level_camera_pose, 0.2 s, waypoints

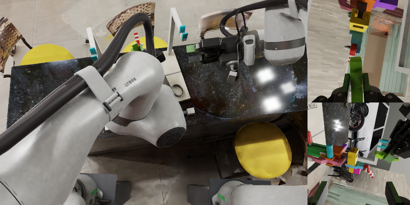R 107 645 388, -97 23 -4, -23 -96 -15, 83. L -57 592 372, -26 42 87, -91 21 -37, 18. Camera 917, -1 95 32, 100 1 0
R527661347403523496477404485083 L486648343474542587409521463018

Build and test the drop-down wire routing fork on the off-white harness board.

L486649345472528592407514467000
